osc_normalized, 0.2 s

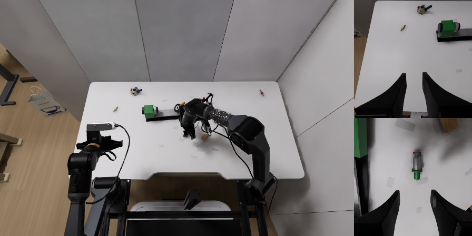R 285 -10 81, -3 13 -99, -94 -34 -2, 46. L 168 316 259, 64 4 -77, 6 -100 0, 24. Camera -126 32 1012, 46 0 -89, 0 -100 0

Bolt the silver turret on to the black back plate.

[-0.004, 0.001, -0.004, 0.000, 0.000, 0.000, 0.04, 0.000, 0.000, 0.000, 0.000, 0.000, 0.000, 0.47]
